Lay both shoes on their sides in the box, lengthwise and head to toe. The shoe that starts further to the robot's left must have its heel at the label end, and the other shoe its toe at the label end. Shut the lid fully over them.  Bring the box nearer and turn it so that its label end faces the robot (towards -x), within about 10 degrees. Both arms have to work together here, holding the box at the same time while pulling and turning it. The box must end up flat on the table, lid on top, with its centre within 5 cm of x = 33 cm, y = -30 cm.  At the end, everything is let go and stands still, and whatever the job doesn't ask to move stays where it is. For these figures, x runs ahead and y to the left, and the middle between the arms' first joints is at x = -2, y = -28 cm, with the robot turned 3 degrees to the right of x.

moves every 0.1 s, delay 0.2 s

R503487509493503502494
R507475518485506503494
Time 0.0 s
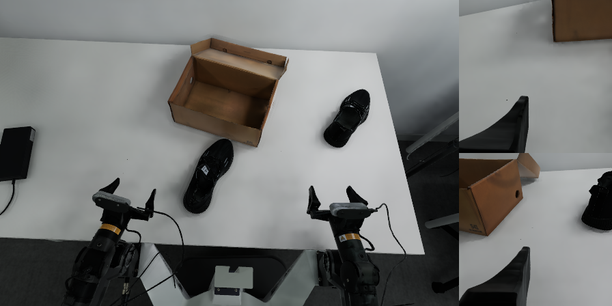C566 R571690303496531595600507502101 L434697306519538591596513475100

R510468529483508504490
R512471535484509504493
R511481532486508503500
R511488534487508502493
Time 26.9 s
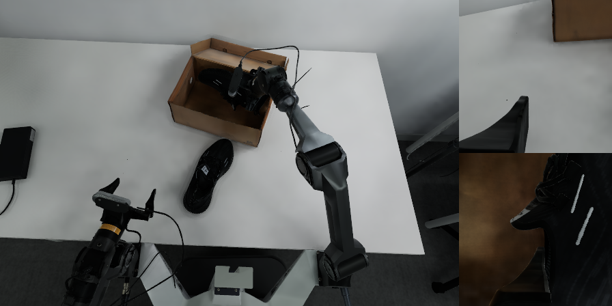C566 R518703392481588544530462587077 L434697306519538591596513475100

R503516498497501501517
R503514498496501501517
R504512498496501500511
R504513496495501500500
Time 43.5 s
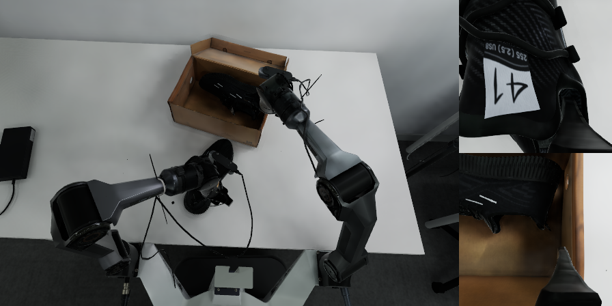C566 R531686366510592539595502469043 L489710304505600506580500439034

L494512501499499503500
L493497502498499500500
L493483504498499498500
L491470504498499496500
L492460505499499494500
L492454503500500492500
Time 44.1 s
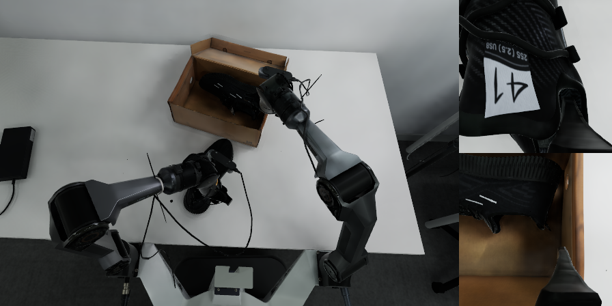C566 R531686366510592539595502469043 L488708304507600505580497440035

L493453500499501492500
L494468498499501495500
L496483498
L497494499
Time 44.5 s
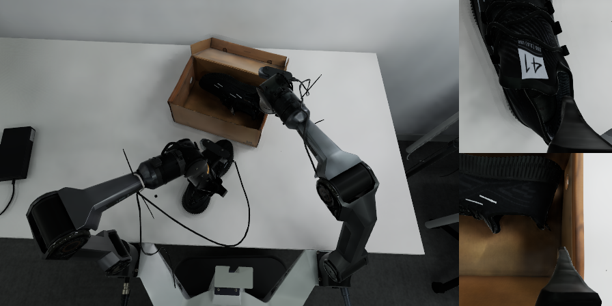C566 R531686366510592539595502469043 L487696306514599504580491441035

L499496501
L499496501
L499496500
L500497500
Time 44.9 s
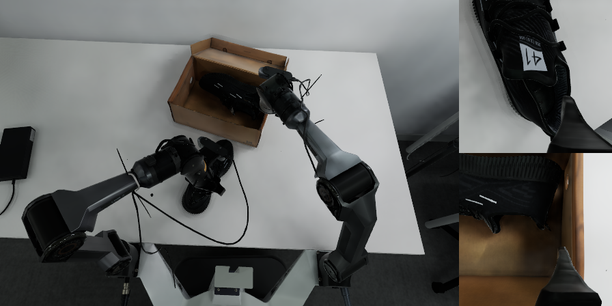C566 R531686366510592539595502469043 L486693305516599502579489440035

hold
hold
hold
hold
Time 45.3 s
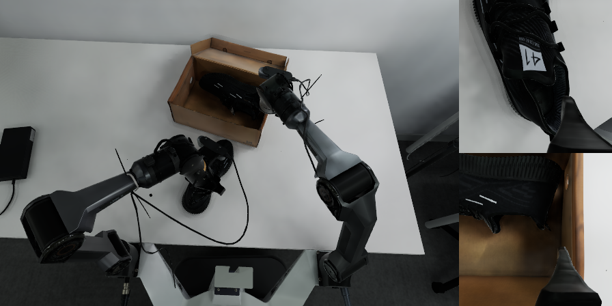C566 R531686366510592539595502469043 L486692305516599503579489440035

L501514499501500505500
L503528498501500510500
L503538498501500512500
L503542499501500512500
L502532500502500508500
L501526501501500504500
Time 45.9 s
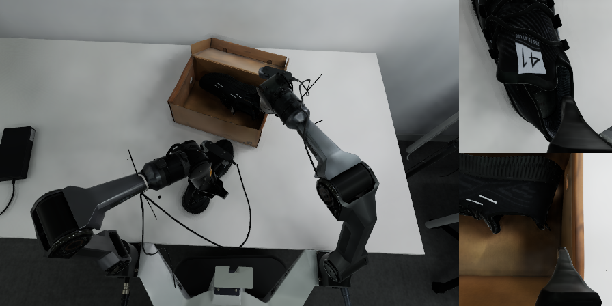C566 R531686366510592539595502469043 L486697305510599503580494440035

L500524501
L500524501
L499519500
L499517500
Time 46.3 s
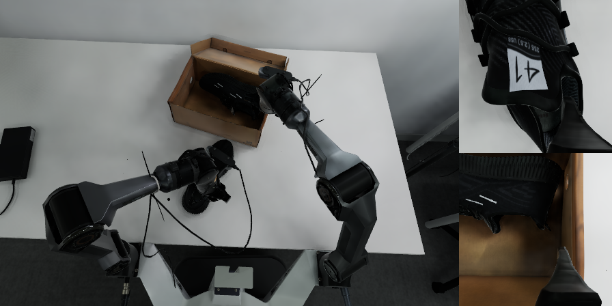C566 R531686366510592539595502469043 L487705304504600504580499440035

L499516500
L498518500
L497519500
L496520500500500503500
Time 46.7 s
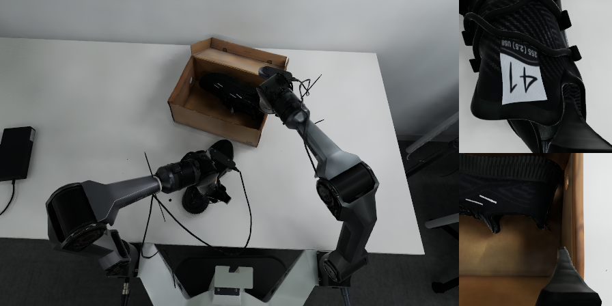C566 R531686366510592539595502469043 L488707304505600505580499440035

L496520500500500503500
L496517500500500504465
L495516500500500504465
L498514498499499502480
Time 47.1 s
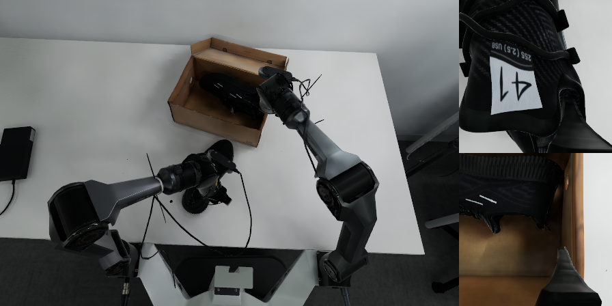C566 R531686366510592539595502469043 L488710305505600506580499439027

L501513495498500501492
L501513495498500501492
L501513495498500501492
L501512496
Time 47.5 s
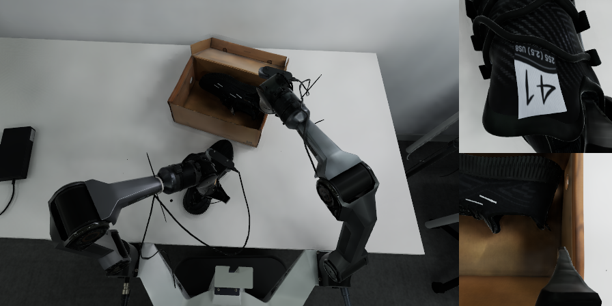C566 R531686366510592539595502469043 L486710306503600507580502440009

L501512496
L501512496
L501512496
L501512496
L501512496
L501512496
L501512496
L501512496
L501512496
L501512496
L501512496
L501512496
L501512496498501501528
L501512496498501501528
L499512496498501501519
L494512500498499503500
L493512501499499503500
L493512501499499503500
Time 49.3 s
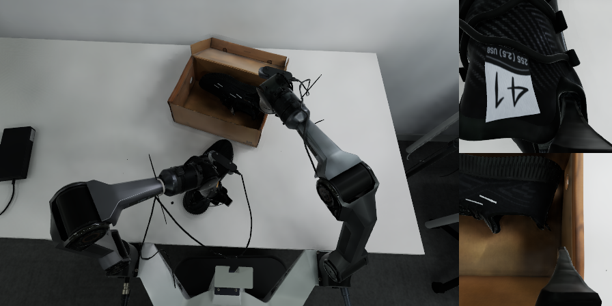C566 R531686366510592539595502469043 L489710304505600507579500439034

L493512501498499503500
L493498502498499500500
L493483504498498498500
L491471504497499496500
L492460504498499494500
L492454503500500492500
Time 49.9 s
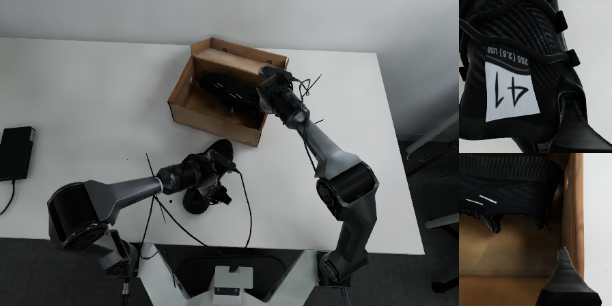C566 R531686366510592539595502469043 L488709304507600505580498439034

L493453500500501492500
L495468499500501495500
L496483499
L497493499
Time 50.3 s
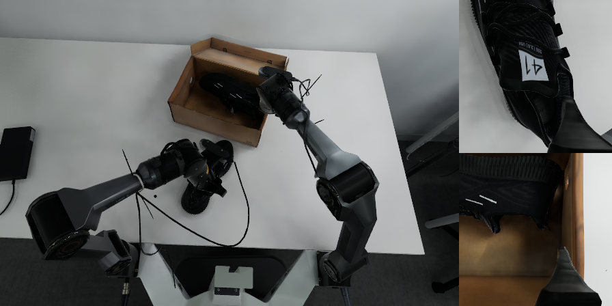C566 R531686366510592539595502469043 L486695306515599504580490440035

L498495500
L499495500
L499495500
L499496500
L499498500
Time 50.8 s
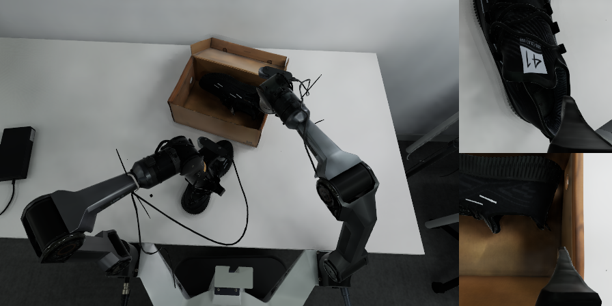C566 R531686366510592539595502469043 L486693305516599503579489440035

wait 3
L501514498500501505500
L502528496501502511500
L502537496501502512500
L500541497501501512500
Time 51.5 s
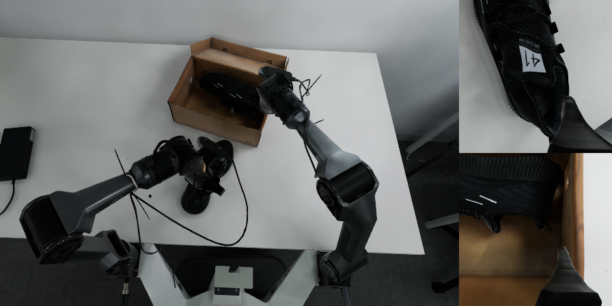C566 R531686366510592539595502469043 L486693305515599503579490439035

L500531499501501507500
L501526500501500504500
L501524500
L500524500
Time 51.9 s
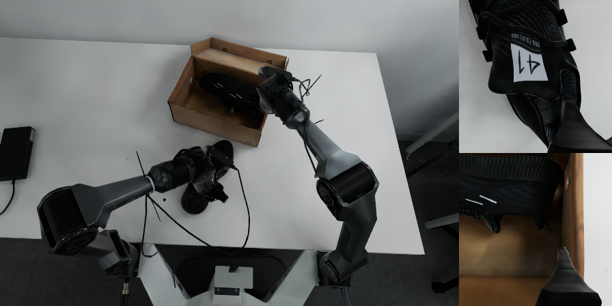C566 R531686366510592539595502469043 L486702304505600504578499438035

L500519500
L499517500
L499516499
L498518499
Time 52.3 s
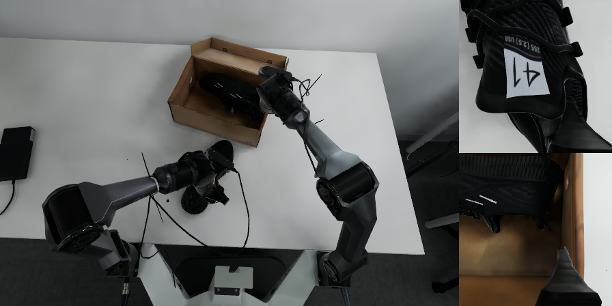C566 R531686366510592539595502469043 L486707304505600504579499438035

L498519500
L497520500500500503500
L496520500500500504500
L495517500500500504465
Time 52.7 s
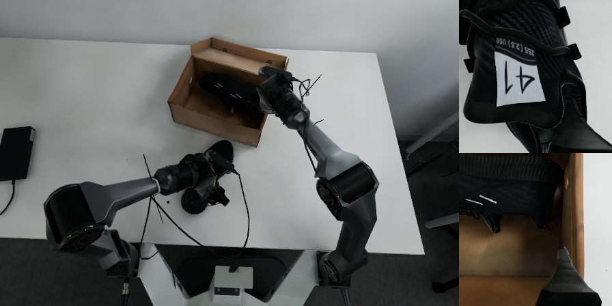C566 R531686366510592539595502469043 L487709303506600505578498438035

L495515500500500503465
L498513498499500502480
L501513495498500501492
L501513495498501501492
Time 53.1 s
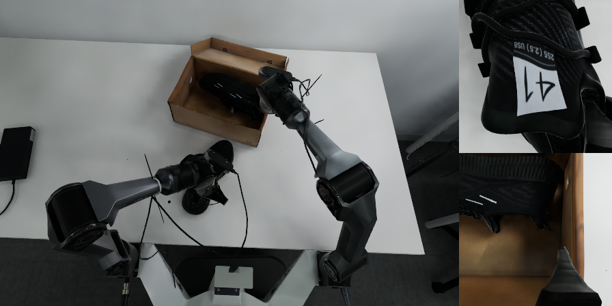C566 R531686366510592539595502469043 L485710305504600507579502438009

L501513495498501501492
L501512495
L501512495
L501512495
L501512495
L501512495
L501512495
L501512495
L501512495
L501512495
L501512495
L501512495
L500512495
L501512495
L501512495498501501528
L501512495498501501528
L499511496498501502519
L494511500498499503500
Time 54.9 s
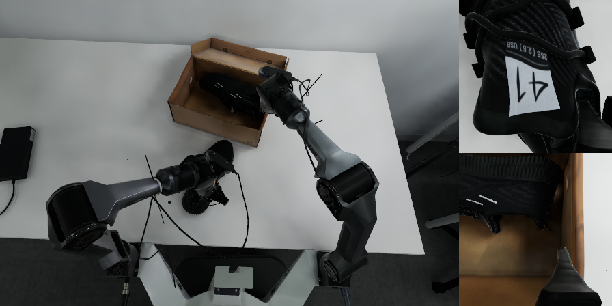C566 R531686366510592539595502469043 L486710305505600507579501438016

L493511501498499503500
L493511500498499503500
L493511500498499503500
L492497502498499501500
L492482504497498498500
L491470504497498496500
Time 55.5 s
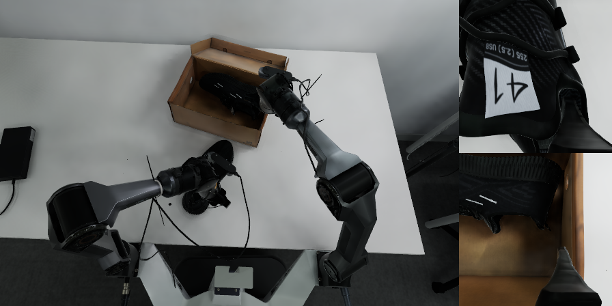C566 R531686366510592539595502469043 L488710303506600507577500437034

L491459505498499494500
L492451504500500492500
L493448502501501492500
L494463500500501494500
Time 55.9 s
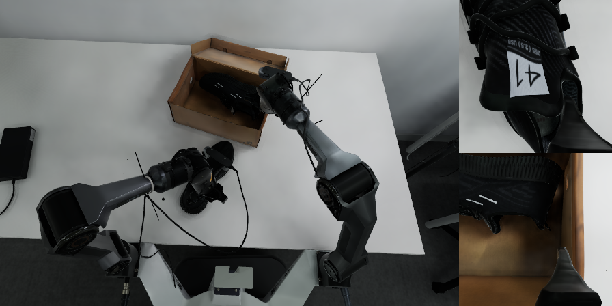C566 R531686366510592539595502469043 L486703304510599503578493438035

L496478500
L497489500
L498491501
L498491502
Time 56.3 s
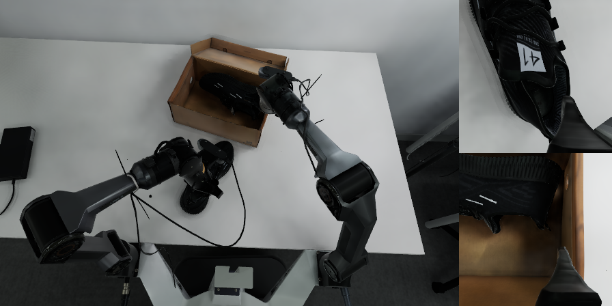C566 R531686366510592539595502469043 L485694304516599501577488437035

L498491502
L498493501
L499496501
L499498500
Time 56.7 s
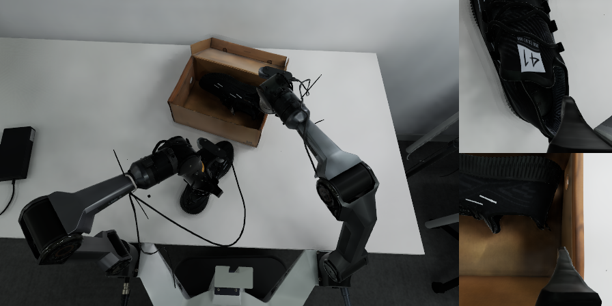C566 R531686366510592539595502469043 L485693304517599502577488437035

hold
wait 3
L501514499501500506500
L502528498502500511500
L502538498502500513500
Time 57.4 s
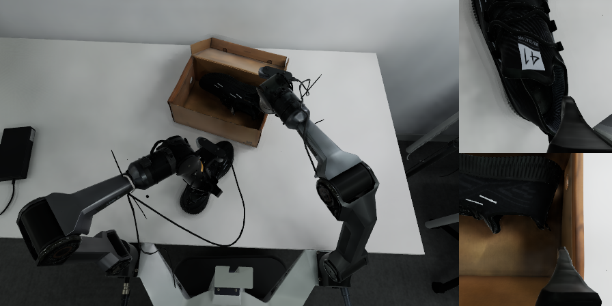C566 R531686366510592539595502469043 L485692304517599502577488437035

L502541498502501511500
L502531499501501507500
L502526499501500504500
L501524499
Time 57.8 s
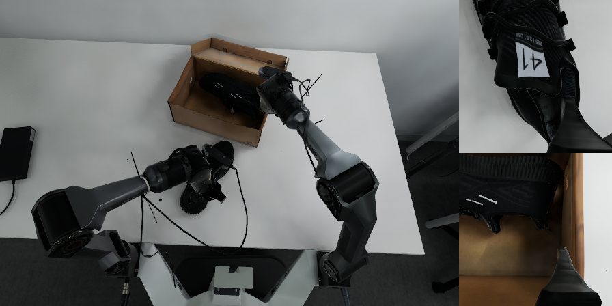C566 R531686366510592539595502469043 L485701304506600504577499437035

L500524499
L500519499
L500517499
L500517499
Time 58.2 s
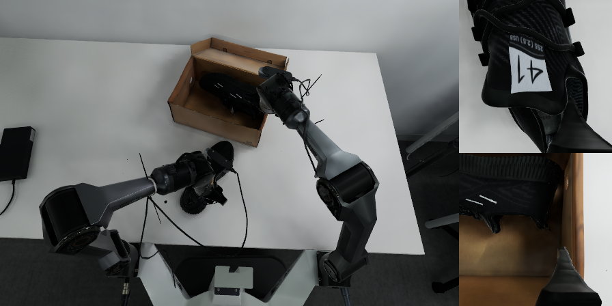C566 R531686366510592539595502469043 L485706304504600505578500437035

L500518500
L500518500
L500518500
L500519501
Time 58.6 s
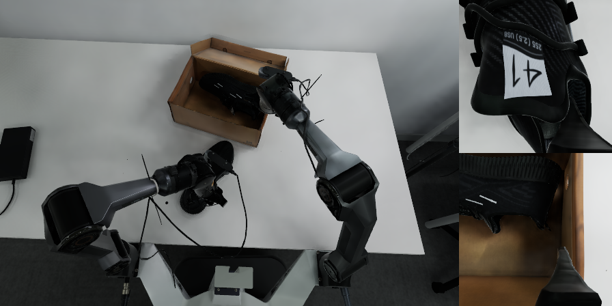C566 R531686366510592539595502469043 L485708303504600505578500437035

L500516501500501501464
L500513501500501501464
L501511500500501501480
L501510499499501501490
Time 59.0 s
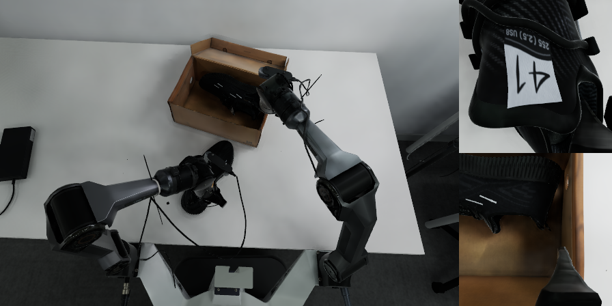C566 R531686366510592539595502469043 L485711304503600506578501437015

L501510498499501501490
L501510498499501501490
L501510499
L501509499
L501509499
L501509499
L501509499
L501509499
L501509499
L501509499
L501509499
L501509499
L501509499
L501509499
L501509499
L504494498500501497490
L508480497501501494490
L516470493499502487490
L523461488497502481490
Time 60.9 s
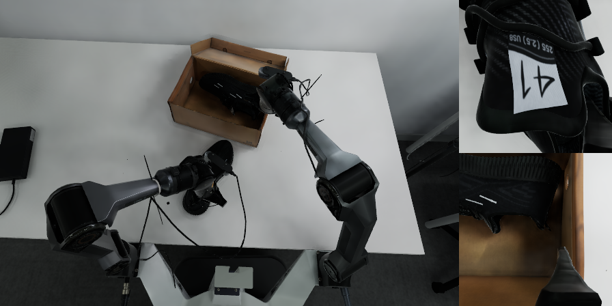C566 R531686366510592539595502469043 L485711304503600506578501437010

L530464485494503476492
L533468485493504475492
L534475487494504474493
L534477489495504473493
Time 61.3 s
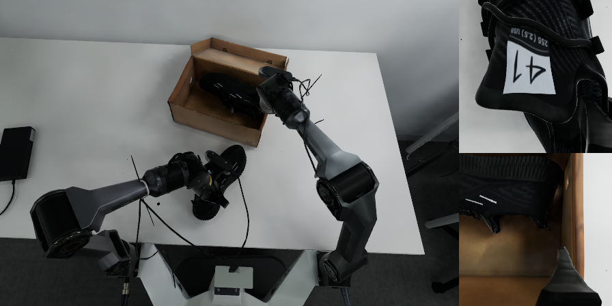C566 R531686366510592539595502469043 L490704300520598499575485436007

L533480490495504472493
L533480491495503472493
L534482491495503473493
L534483490494504473493
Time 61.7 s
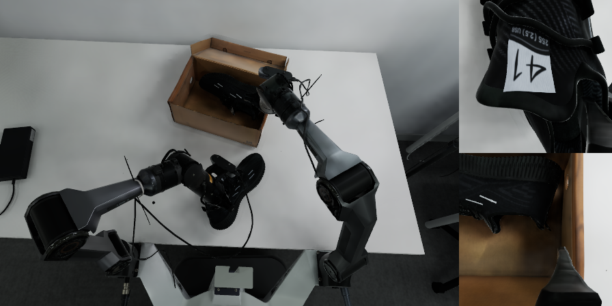C566 R531686366510592539595502469043 L500701294543589487565459436007

L531487494494503473493
L528491497494502473493
L517496501495501478493
L508498503496501482493
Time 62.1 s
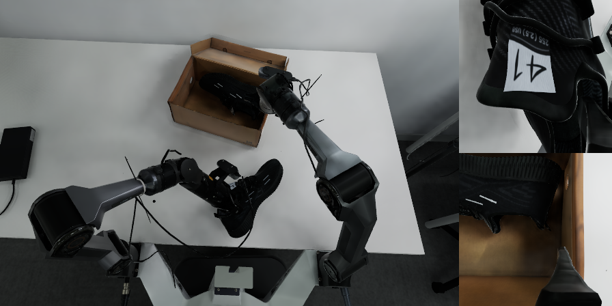C566 R531686366510592539595502469043 L509700289564573476549437440007

L502499503497501486493
L502495499497503489493
L502494499499502490493
L501495500499502490493
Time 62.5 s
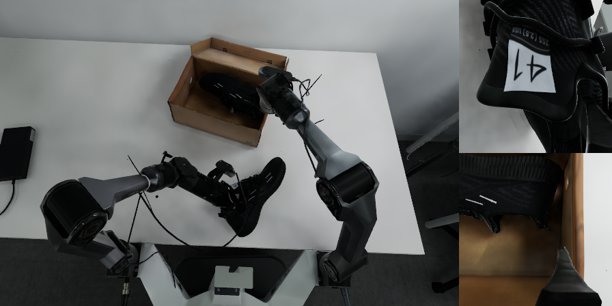C566 R531686366510592539595502469043 L511703291575560474540426445007

L500497501499501490493
L500498502499500489493
L500499502500500490493
L501498501501501492531
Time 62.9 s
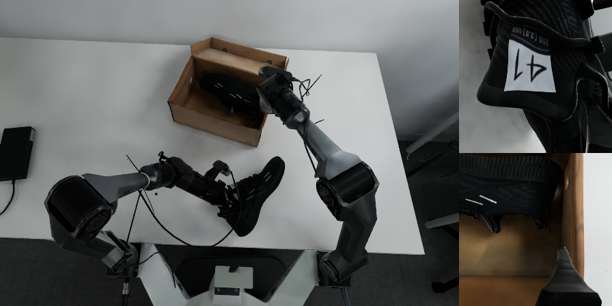C566 R531686366510592539595502469043 L510703292579555473535423447007

L502497501502501495531
L502496499501501497522
L501496498
L501496498
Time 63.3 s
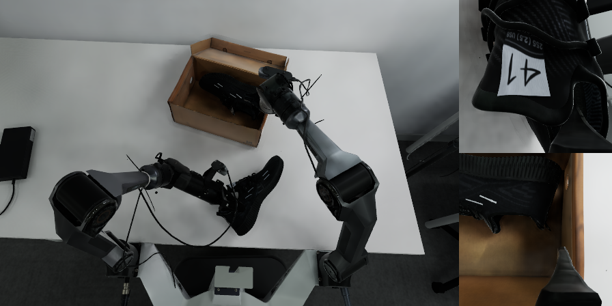C566 R531686366510592539595502469043 L510704293583549473530421447034

L501495498
L501496498
L501496498
L501497498
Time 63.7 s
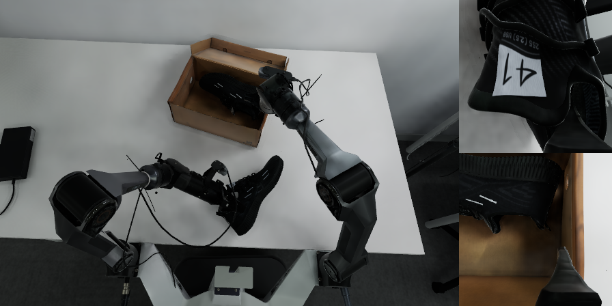C566 R531686366510592539595502469043 L510704293583549473530420447037

L500498498
hold
hold
hold
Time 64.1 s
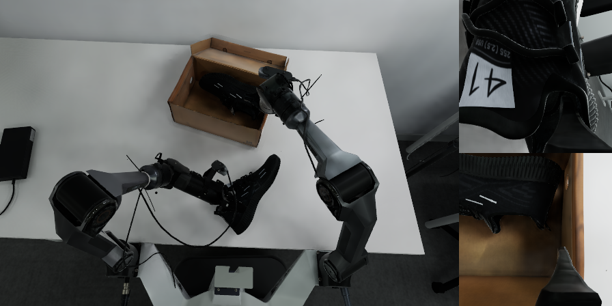C566 R531686366510592539595502469043 L510703292583548473529420448037

L491501503
L481504507
L474504510
L471504509502502501500
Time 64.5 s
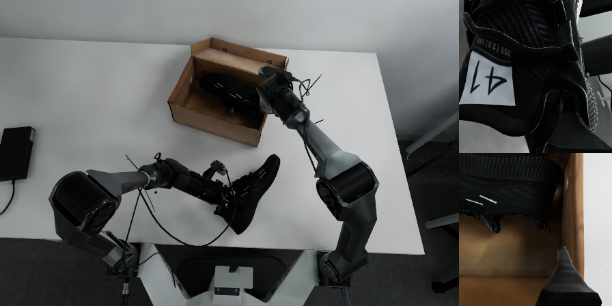C566 R531686366510592539595502469043 L509703293584547473529419449037

L470500508502502503500
L470497508503502504500
L471484506504503510500
L472473506506505515500
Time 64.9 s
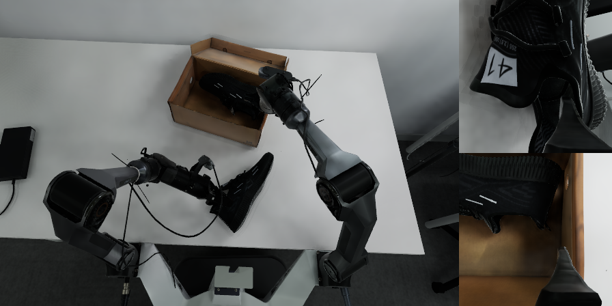C566 R531686366510592539595502469043 L499704298583549474530420448037

L474466513508501519500
L475466520510497521500
L480476532510494517500
L486484540509493513500
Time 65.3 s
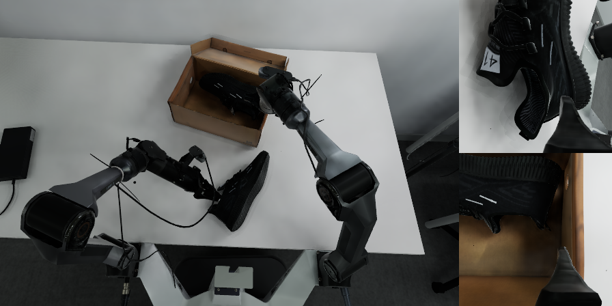C566 R531686366510592539595502469043 L491695300574562475539430441037

L489490545509493510500
L493494534506495507500
L492496535506494506500
L491495540507494506500
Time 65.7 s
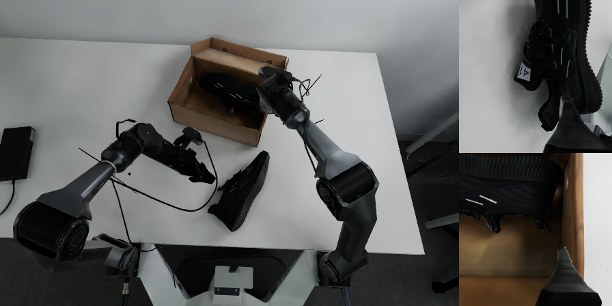C566 R531686366510592539595502469043 L487689312566574486551442436037

L490492547508493507500
L492494536507494506500
L491495536506493506500
L489495540507492507500
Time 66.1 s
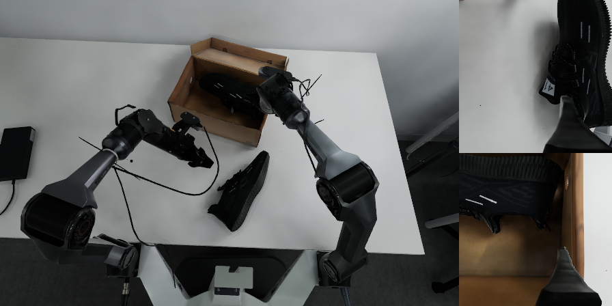C566 R531686366510592539595502469043 L485688321563577492556448435037

L487493548508491507500
L489494538507492506500
L488497538506492506500
L486498542506491508500
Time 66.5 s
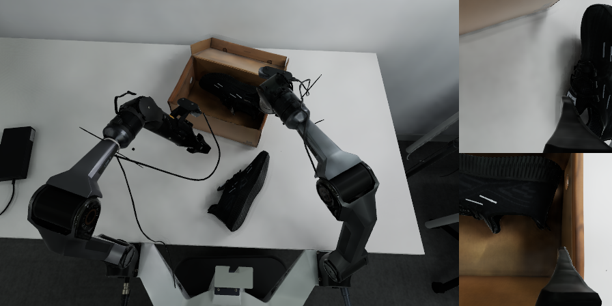C566 R531686366510592539595502469043 L483686332558582500562456435037

L484498548507490509500
L487498537506492507500
L486499538506491506500
L484500542506490507500
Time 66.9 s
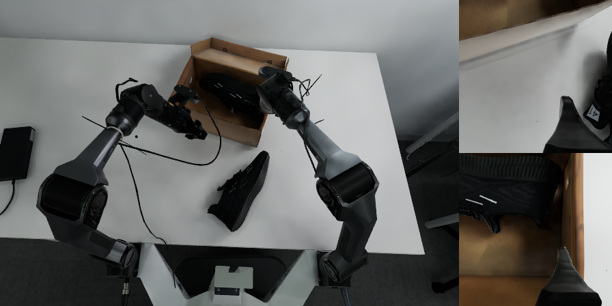C566 R531686366510592539595502469043 L479685344550586508570465438037

L482499549507489508500
L486499538506491506500
L485498538506491506500
L483498542507490507500
